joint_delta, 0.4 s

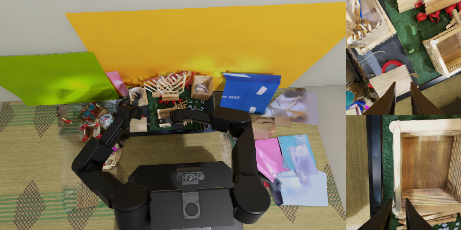R joints -65 12 96 -76 -53 23 63, 437 23 74, 12 11 -99, 99 6 13, 18. L joints 40 -43 -47 96 60 14 -71, 489 226 161, 34 -24 -91, -40 -91 9, 19. Camera 58 57 1240, 35 -2 -94, -6 -100 0

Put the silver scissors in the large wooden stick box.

R490512491468483489524501 L500500500500500500500501
